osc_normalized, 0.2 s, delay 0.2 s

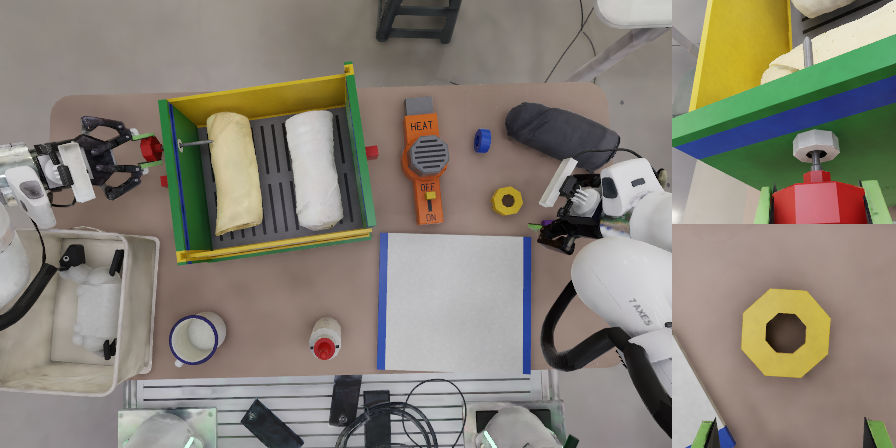R 514 -392 81, 18 22 -96, 87 -49 5, 74. L 627 323 149, 32 -78 -54, -92 -12 -37, 43. Camera 451 -5 845, 6 1 -100, -2 -100 -1

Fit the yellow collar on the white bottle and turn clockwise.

[0.012, 0.035, 0.007, 0.031, 0.017, -0.046, -0.89, 0.001, -0.007, -0.001, 0.000, 0.000, 0.000, 0.92]
